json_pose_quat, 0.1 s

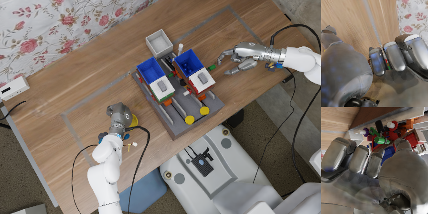R 457 -172 232, 5 71 -71, -100 7 -1, 33, tips -63 -140 237, -59 -181 237, -29 -143 139, -8 -143 134, 11 -149 126. L 575 300 128, 61 38 -70, 54 -84 2, 88, tips -77 118 220, -79 224 220, -33 153 124, -12 156 120, 8 161 112. Camera 275 271 1205, 20 -14 -97, -58 -81 0
{"right": {"position": [0.457, -0.172, 0.232], "rotation": [0.282, -0.631, 0.675, 0.259], "gripper": 0.033, "thumb": [-0.063, -0.140, 0.237], "index": [-0.059, -0.181, 0.237], "middle": [-0.029, -0.143, 0.139], "ring": [-0.008, -0.143, 0.134], "little": [0.011, -0.149, 0.126]}, "left": {"position": [0.575, 0.300, 0.128], "rotation": [0.102, -0.882, -0.264, -0.376], "gripper": 0.088, "thumb": [-0.077, 0.118, 0.220], "index": [-0.079, 0.224, 0.220], "middle": [-0.033, 0.153, 0.124], "ring": [-0.012, 0.156, 0.120], "little": [0.008, 0.161, 0.112]}}

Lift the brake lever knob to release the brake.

{"right": {"position": [0.458, -0.185, 0.234], "rotation": [0.281, -0.630, 0.676, 0.257], "gripper": 0.035}, "left": {"gripper": 0.090, "thumb": [-0.077, 0.119, 0.220], "index": [-0.079, 0.223, 0.220]}}
